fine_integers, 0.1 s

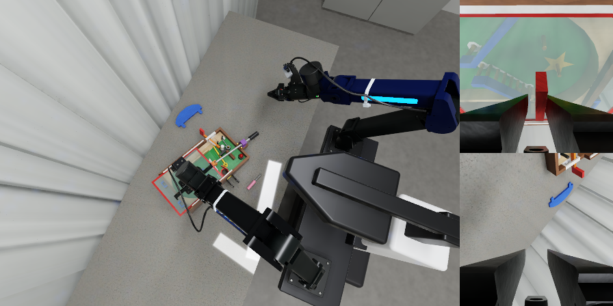R 327 -284 217, 77 1 -64, 51 59 62, 28. L 504 118 106, 50 -10 -86, 40 91 12, 18. Camera 303 190 962, 11 -26 -96, -92 -39 0
32709,-28372,21750,10413,20665,4955,2758,50393,11765,10606,5731,25471,177,1831

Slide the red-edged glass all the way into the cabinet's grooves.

32702,-28363,21729,10412,20665,4955,2766,50007,10859,10802,5716,25407,43,1660
